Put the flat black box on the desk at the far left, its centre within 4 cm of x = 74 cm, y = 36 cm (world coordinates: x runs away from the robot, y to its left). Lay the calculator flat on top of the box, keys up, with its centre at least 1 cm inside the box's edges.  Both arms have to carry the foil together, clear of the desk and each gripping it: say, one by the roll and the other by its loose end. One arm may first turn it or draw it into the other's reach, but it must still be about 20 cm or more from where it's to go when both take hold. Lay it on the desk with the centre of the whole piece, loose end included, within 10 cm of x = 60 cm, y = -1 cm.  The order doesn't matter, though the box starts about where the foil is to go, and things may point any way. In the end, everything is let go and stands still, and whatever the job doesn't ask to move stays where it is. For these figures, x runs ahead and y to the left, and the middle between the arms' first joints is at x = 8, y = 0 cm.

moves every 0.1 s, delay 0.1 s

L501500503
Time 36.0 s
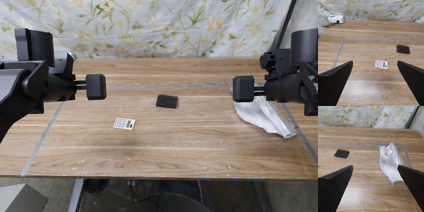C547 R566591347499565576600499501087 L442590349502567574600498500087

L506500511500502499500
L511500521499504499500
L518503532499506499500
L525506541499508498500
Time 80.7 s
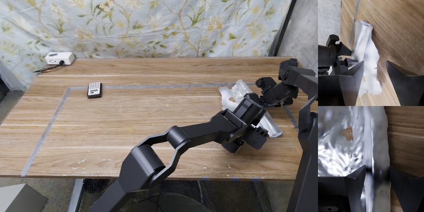C547 R602654386488592537599507515037 L582649354563562546453578459038

hold
L500501500500500500492
L500501499500500500495
L500501500500500500492
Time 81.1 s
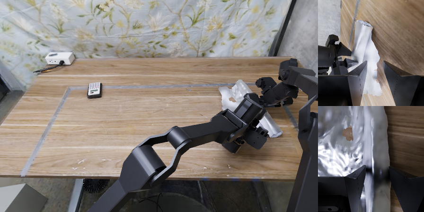C547 R602654386488592537599507515037 L583649354563562546453578459030

L500501500500500500492
L500500501500500500492
L500500500500500500492
L500499500500500500492
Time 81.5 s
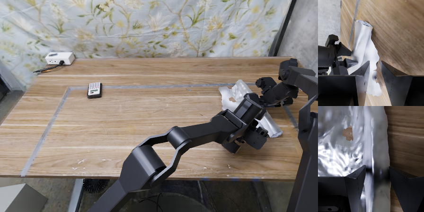C547 R602654386488592537599507515037 L583649354563562546453578459014

L500501499500500500495
L501499500500500500495
hold
hold
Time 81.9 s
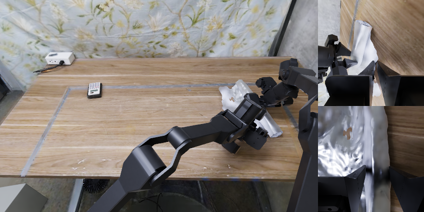C547 R602654386488592537599507515037 L583649354563562546453578459003

hold
hold
R500494500 L499493500
R499488500 L500487499
R500491500 L500490500
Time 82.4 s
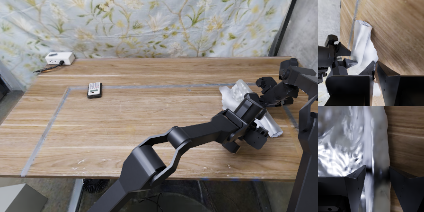C547 R602653386488592536599507515037 L583648354563562546453578459003

R500491500 L500490500
R501489500 L499488500
R500492500 L500491500
R500496500 L500495500
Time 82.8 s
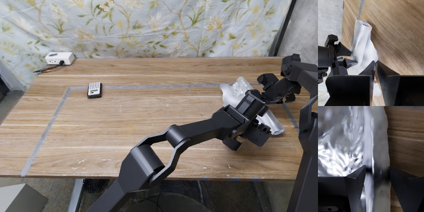C547 R602649386488592537599507515037 L583644354563562546453578459003

hold
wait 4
R495498500 L495498500
R489495501 L491495500500499500500
R487493501500499500500 L489494500
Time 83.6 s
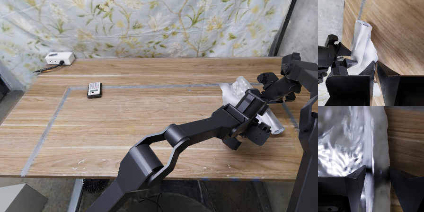C547 R601648386488592537599507515037 L581643354563563546453578459003

R489494501 L490493501500498500500
R488495501500498500500 L490495500
R487497501 L488497501500498500500
R486495502500498500500 L487497500
